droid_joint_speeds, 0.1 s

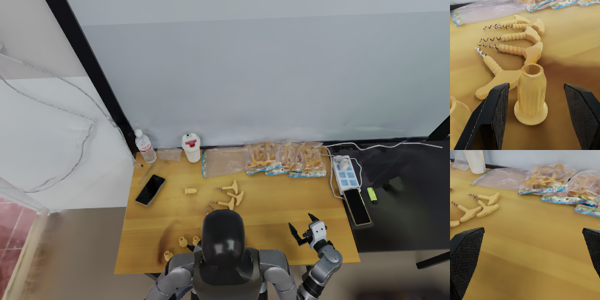R joints 22 -20 -67 -36 30 41 73, 170 -277 181, 89 38 -26, 39 -92 -2, 82. L joints 31 42 -40 -18 -4 -28 17, 145 68 45, 86 -46 -22, -47 -88 -1, 45. Camera -163 -10 1152, 57 1 -82, -2 -100 -2

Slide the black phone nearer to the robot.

[0.00, 0.00, 0.00, 0.00, 0.00, 0.00, 0.00, 0.00, 0.13, 0.37, 0.23, -0.56, -0.31, 0.15, -0.04, 0.44]
